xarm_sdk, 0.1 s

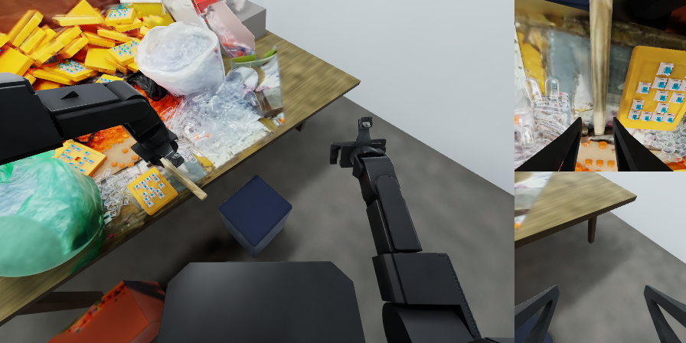R 608 -271 71, 83 -9 -55, -1 -99 14, 99. L 556 285 58, 0 0 -100, -77 64 0, 36. Base. Camera 221 27 584, 49 -2 -87, -1 -100 2
right.set_servo_cartesian([607.8, -271.4, 70.6, 165.7, -55.7, 11.3])
right.set_gripper_position(842)
left.set_servo_cartesian([556.3, 284.7, 57.9, -179.9, -0.1, -129.5])
left.set_gripper_position(304)
base.move(0.0, 0.0, 0.0)

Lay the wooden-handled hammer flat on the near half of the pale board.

right.set_servo_cartesian([607.8, -271.3, 70.6, 165.7, -55.7, 11.3])
left.set_servo_cartesian([554.0, 284.2, 54.8, -180.2, -0.4, -129.5])
left.set_gripper_position(312)
